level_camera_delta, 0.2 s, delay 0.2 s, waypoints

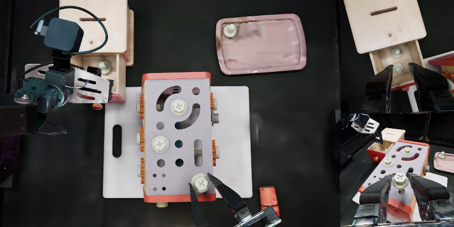R 48 483 -62, -45 33 83, 88 4 47, 30. L -173 569 157, 12 84 52, 98 -1 -20, 26. Camera 698, -1 99 12, 100 1 0

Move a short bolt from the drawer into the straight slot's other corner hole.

R501505500501500500470 L500500500500500500499
